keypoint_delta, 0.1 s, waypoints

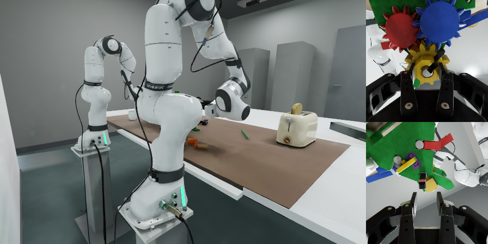R 69 125 1079, -61 -2 80, -67 -53 -52, 36. L -108 137 1314, 61 -1 -79, 78 -19 60, 43. Camera 327, 0 22 98, 100 0 0

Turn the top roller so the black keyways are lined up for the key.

R494510514500509500496500497 L505496490466511473527496522
